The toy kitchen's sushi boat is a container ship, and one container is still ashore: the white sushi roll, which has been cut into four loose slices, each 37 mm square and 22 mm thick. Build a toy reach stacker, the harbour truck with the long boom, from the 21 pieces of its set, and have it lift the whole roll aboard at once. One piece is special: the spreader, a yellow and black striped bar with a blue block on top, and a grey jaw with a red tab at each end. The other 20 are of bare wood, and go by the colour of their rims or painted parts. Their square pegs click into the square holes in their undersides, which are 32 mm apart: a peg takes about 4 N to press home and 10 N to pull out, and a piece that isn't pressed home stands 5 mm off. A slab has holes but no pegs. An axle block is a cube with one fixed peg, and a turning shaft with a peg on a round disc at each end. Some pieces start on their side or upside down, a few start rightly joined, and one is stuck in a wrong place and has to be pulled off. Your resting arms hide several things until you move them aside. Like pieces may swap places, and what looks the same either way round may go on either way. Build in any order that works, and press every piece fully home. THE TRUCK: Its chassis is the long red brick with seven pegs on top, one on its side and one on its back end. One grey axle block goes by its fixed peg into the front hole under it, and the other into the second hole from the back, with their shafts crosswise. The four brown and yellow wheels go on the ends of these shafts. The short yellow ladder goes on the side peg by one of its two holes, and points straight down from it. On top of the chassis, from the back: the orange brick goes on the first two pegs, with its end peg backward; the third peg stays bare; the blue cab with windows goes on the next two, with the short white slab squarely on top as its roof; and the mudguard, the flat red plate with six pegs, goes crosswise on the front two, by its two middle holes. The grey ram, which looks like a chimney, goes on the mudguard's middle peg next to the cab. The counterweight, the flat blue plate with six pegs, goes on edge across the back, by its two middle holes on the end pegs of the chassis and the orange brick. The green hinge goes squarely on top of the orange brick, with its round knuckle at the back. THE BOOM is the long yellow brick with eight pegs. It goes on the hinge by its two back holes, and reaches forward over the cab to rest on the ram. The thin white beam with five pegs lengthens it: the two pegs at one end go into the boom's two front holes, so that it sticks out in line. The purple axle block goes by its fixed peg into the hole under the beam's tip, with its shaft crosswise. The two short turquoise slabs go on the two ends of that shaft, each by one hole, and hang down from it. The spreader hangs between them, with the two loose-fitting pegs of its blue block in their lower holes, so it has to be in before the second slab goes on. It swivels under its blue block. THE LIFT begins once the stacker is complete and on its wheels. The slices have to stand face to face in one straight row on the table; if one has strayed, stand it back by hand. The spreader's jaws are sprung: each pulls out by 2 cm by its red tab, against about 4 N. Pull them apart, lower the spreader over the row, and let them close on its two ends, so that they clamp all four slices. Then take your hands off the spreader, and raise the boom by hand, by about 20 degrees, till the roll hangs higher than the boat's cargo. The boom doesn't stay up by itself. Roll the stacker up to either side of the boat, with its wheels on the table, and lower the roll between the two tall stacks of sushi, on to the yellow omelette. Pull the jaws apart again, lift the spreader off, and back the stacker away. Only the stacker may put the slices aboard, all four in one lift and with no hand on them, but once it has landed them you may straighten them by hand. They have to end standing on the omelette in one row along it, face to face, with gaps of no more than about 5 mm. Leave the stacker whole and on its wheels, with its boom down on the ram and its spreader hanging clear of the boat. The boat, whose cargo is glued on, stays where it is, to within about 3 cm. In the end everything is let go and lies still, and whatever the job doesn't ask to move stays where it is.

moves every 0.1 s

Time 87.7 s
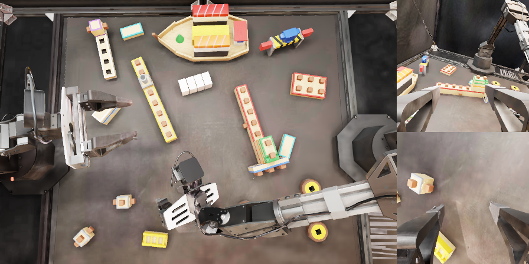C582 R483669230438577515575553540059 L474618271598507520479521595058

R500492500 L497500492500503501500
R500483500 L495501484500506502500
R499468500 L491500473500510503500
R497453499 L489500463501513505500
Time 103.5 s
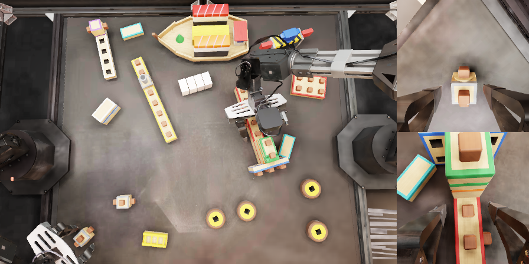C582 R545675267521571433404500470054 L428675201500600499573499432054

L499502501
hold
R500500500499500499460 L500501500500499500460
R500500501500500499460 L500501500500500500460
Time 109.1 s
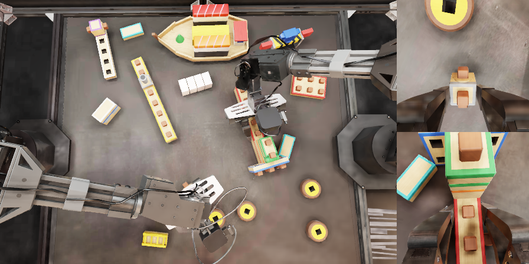C582 R545675267522570432405501470031 L499673231499600500581501558031

L502494500
L503494500
L503494500
L503494500
L503493500
L503493500
L503494500
L503494499
L503494499
L502494499
L502494499
L502494499
L502494499
L502494499
L502494499
L502496499
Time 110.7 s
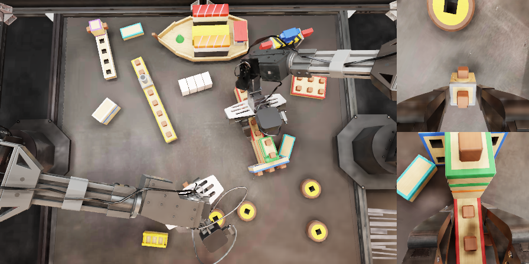C582 R545675267522570432405501470031 L499672231499600500581501559031

L502498500
L501499500
L501499500
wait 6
L500501499
L501503500
L500505500
L500507499
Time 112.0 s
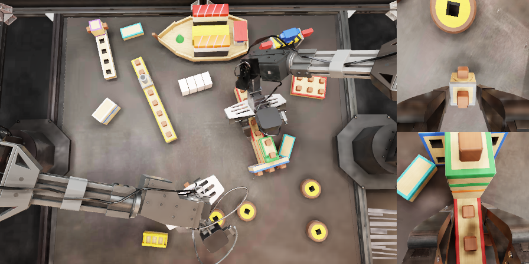C582 R545675267522570432405501470031 L500672231501600499581499559031

L499509500
L498511501
L497512501
L496513501
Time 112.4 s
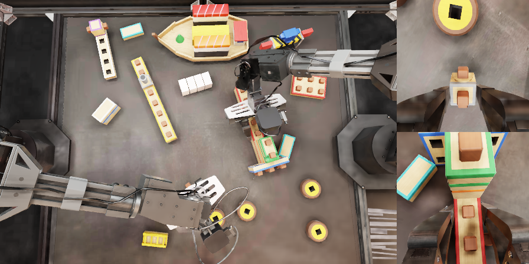C582 R545675267522570432405501470031 L501672231503600499581498559031

L496513500
L496512501
L495512501501500503490
L495512501501500503490
L495512501501500503490
L496511501501500503490
L496511501501500503490
L496511501501500503490
L496511501501500503490
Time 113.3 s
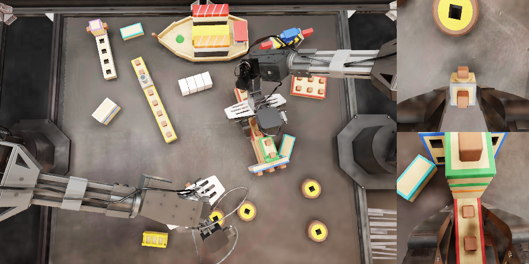C582 R545675267522570432405501470031 L501673231503600499581498559031

L496511501501500503490
L496508501
L497505501
L498503501
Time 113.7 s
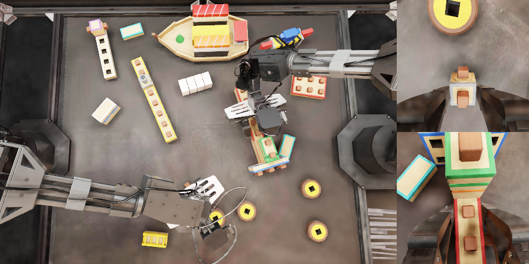C582 R545675267522570432405501470031 L500675231501600500581500559031

L499502500
L499502500
L498503501
L499502500
L499502500
L499502500
L499502500
L499502500
L499502500
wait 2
L500500501500500500520
L500500501500500500520
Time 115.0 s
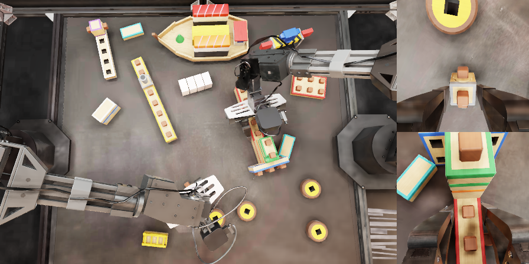C582 R545675267522570432405501470031 L500675231500600500581500559040

L499500500500500500517
hold
hold
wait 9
R500492500
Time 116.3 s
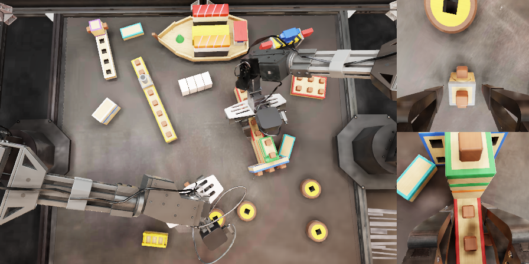C582 R545675267522570432405501470031 L499676231500600500581500559050

R500484500
R492475497500504500490 L501491500
R484469496500509500490 L501483500
R472472493500515500490 L497471499500499500508
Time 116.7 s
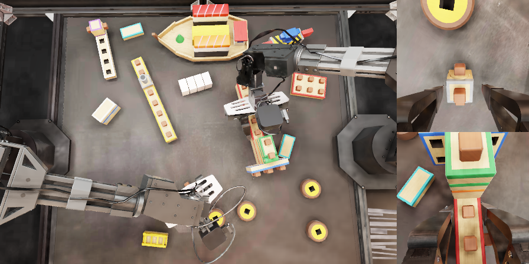C582 R542667267517570431403501477031 L498674231498600500581502559051

R466477490500518500490 L496459498499499498508
R467484489500518501490 L487456497499497497505
R471487490500516501490 L477460495499496497500
R474490492501515501490 L471468494499497498500
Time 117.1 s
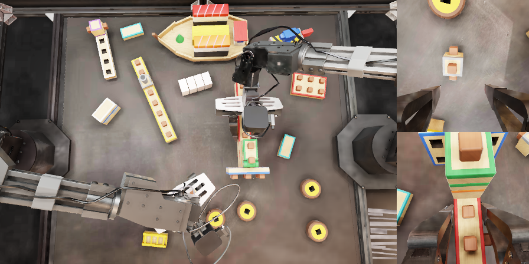C582 R533662264502570429400502499031 L493662232499600500578501563058

R475491492501514501490 L467472493500497499500
R475490492500514502490 L464475494500496499500
R477491491500514502490 L465476494500496499500
R477491492500515501490 L464477495500495499500
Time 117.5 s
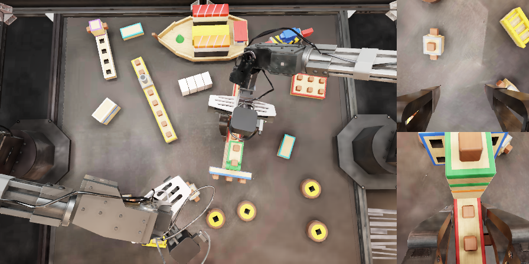C582 R525659263489571430401501517031 L481654230500600500574500568058

R479492491500515500490 L463478495500495500500
R480493491500514500490 L464480495500495500500
R480494491500514501490 L463480495500495500500
R479493490500515501490 L462480495500495500500
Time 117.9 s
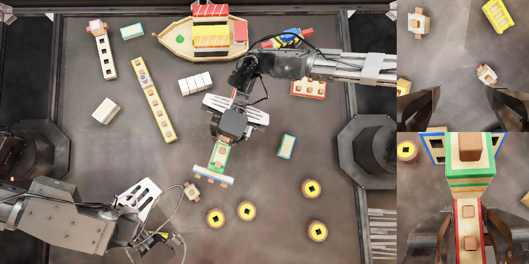C582 R518657261477571434406501534031 L468647228500600500568500574058

R480493491499515501490 L464481495500496500500
R480493491499514501490 L464482496500496500500
R479493491500515500490 L463482496500495500500
R480493492500515500490 L464482496500495500500
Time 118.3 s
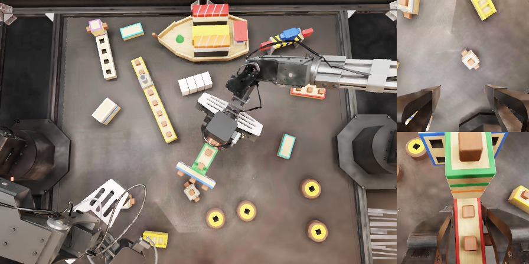C582 R511655259465571439414501551031 L456640227501600499562500579058

R478493491500514501490 L463484496500496501500
R477493491500514501490 L462484496500497501500
R477493491500514501490 L463485496500497501500
R471491490500517501490 L462489496501497501500
